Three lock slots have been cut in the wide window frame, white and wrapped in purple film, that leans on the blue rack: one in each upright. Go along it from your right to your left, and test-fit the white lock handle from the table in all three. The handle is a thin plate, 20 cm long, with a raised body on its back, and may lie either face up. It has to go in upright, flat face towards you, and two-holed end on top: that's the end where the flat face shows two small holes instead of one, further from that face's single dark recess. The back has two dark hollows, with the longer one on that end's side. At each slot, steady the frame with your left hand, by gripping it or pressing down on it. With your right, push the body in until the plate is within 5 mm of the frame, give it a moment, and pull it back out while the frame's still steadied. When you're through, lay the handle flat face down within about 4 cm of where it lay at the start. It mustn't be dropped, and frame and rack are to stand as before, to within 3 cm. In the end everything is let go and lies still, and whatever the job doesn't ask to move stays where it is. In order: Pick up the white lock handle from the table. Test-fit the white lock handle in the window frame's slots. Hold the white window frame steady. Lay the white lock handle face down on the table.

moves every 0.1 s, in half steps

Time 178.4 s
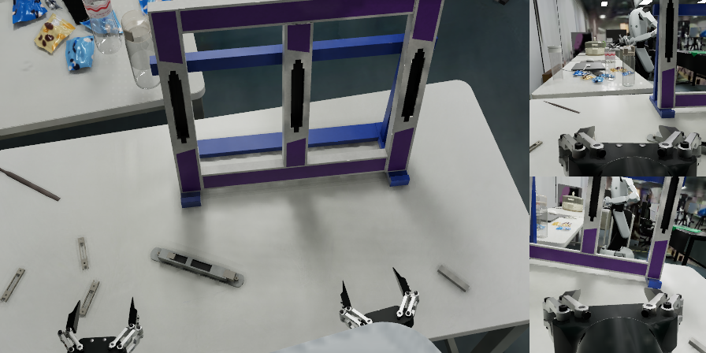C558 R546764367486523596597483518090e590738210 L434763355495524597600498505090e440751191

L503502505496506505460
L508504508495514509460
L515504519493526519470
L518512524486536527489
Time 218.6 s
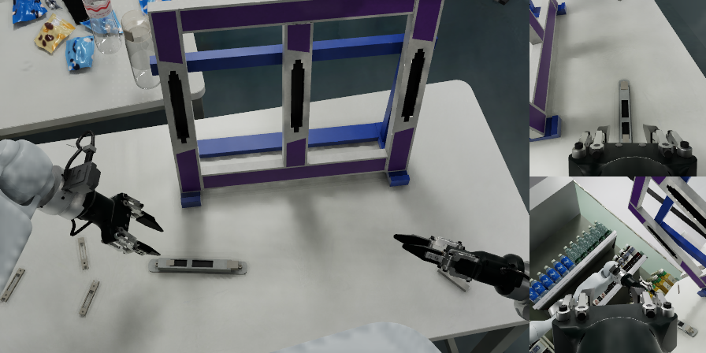C558 R552729364405476521497572569052e645681293 L454766379560580497497499400048e393693292

done
